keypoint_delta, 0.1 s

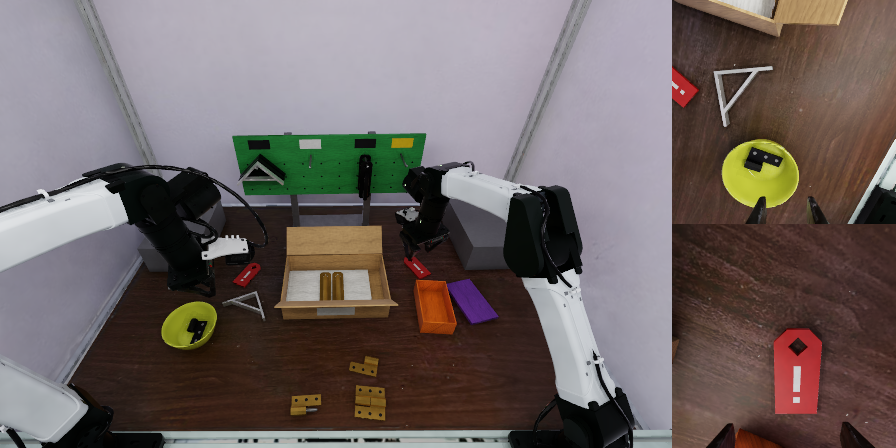R 223 595 609, -5 100 6, 89 1 45, 62. L -243 475 390, 16 98 8, 33 2 -94, 24. Camera 664, 0 63 77, 100 0 0

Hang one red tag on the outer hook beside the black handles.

R507521501503502488512501489 L500500500500500500500500500
